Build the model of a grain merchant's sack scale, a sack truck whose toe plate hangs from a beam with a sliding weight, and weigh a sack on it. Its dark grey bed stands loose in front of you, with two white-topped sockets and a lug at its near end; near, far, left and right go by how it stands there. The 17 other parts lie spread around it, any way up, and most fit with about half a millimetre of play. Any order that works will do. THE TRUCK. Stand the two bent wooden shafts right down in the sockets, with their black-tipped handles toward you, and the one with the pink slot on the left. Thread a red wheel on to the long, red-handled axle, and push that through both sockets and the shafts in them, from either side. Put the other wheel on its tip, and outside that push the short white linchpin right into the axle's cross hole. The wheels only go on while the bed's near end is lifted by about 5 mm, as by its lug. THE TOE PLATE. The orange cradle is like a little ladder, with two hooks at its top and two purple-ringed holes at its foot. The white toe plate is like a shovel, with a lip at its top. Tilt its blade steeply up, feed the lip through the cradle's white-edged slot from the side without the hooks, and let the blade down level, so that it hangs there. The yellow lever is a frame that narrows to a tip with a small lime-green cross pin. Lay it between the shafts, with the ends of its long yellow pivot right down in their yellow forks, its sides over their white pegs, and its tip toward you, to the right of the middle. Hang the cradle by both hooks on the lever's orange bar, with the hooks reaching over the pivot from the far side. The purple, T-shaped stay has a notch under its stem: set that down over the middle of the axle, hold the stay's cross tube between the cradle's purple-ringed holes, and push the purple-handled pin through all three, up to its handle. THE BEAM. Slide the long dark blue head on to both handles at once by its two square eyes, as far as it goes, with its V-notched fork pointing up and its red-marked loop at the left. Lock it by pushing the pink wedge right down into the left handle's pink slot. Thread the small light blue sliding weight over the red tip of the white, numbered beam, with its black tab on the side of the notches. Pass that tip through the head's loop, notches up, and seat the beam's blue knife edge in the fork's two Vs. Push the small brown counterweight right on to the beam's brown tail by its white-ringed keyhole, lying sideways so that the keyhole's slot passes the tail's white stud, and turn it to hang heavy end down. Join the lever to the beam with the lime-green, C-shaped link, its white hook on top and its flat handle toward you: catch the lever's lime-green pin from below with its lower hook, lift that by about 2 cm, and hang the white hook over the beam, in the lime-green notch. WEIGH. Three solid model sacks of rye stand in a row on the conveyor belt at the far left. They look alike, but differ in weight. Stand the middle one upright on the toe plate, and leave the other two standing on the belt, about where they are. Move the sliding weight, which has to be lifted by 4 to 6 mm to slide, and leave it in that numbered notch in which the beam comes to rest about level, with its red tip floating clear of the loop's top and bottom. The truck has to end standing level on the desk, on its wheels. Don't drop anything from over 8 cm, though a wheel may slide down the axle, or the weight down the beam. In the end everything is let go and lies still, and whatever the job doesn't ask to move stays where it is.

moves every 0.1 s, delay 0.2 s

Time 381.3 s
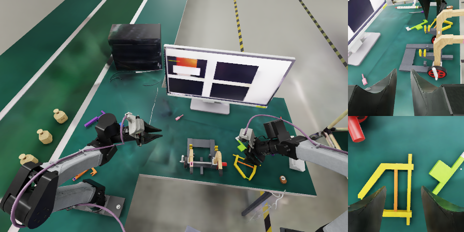C553 R583710349444580523537500593050 L486671352598506519517522404019

R497510501
R498513498500501500500
R499515496
R501517494498502499500
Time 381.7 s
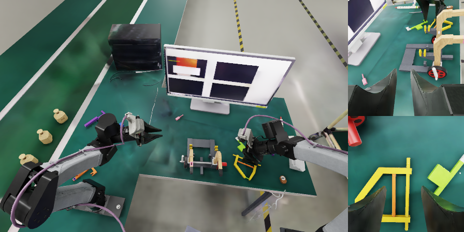C553 R581711351443579525538498593050 L486671352598506519517522404019

R502517492497502498500
R502515493
R501514493
R502515494
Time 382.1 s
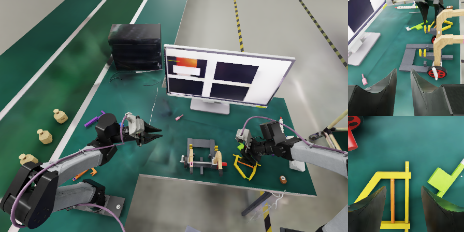C553 R580714351444579525539498592050 L486671352598506519517522404019

R502515493
R502515493
R502513493
R503511493
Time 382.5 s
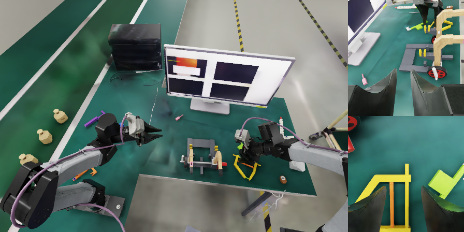C553 R579716352444579525540498592050 L486671352598506519517522404019

R503509493
R503508493
R503508493
R503508493
